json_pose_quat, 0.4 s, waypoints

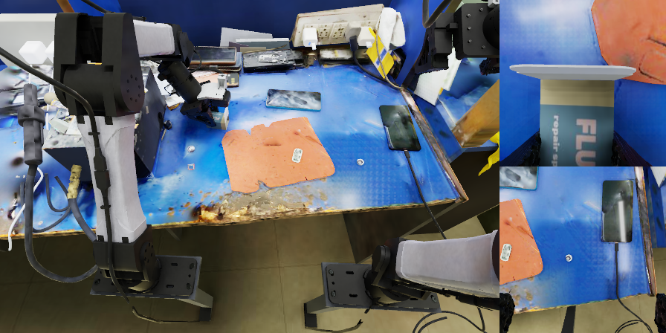R 270 -283 307, 44 -2 -90, -2 -100 1, 94. L 418 144 21, -7 -44 -90, -99 15 0, 37. Camera -75 1 562, 53 5 -85, 5 -100 -3
{"right": {"position": [0.270, -0.283, 0.307], "rotation": [0.008, 0.974, -0.006, 0.227], "gripper": 0.094}, "left": {"position": [0.418, 0.144, 0.021], "rotation": [0.171, 0.633, -0.740, 0.148], "gripper": 0.037}}

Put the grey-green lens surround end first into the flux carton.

{"left": {"position": [0.418, 0.134, 0.065], "rotation": [0.172, 0.634, -0.740, 0.144], "gripper": 0.034}}
